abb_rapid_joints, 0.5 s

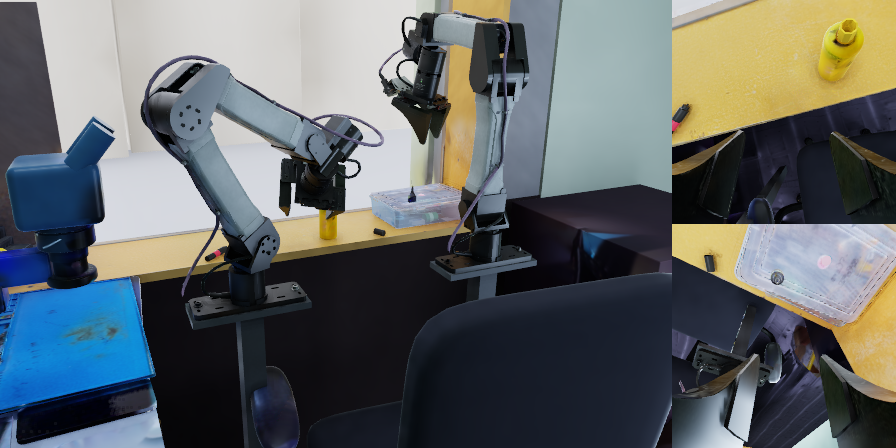R joints -2 86 92 -82 -4 -30, 268 -264 226, 25 7 -97, 48 -88 6, 57. L joints -69 61 30 -21 -47 -33, 188 70 102, 84 -14 -53, -25 -96 -14, 81. Camera -935 463 474, 88 -36 -32, -38 -93 -1
T_ROB_R: MoveAbsJ [-1.7,85.7,92.4,-82.2,-4.4,-30.2], vmax, fine, tool0;
T_ROB_R: g_MoveTo 57.1;
T_ROB_L: MoveAbsJ [-68.9,60.8,30.3,-20.8,-47.0,-32.9], vmax, fine, tool0;
T_ROB_L: g_MoveTo 80.8;

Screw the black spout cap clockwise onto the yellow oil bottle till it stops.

T_ROB_R: MoveAbsJ [1.9,89.7,87.7,-79.6,-2.9,-38.6], vmax, fine, tool0;
T_ROB_R: g_MoveTo 56.1;
T_ROB_L: MoveAbsJ [-77.1,75.4,20.1,15.3,-61.7,-32.5], vmax, fine, tool0;
T_ROB_L: g_MoveTo 80.3;
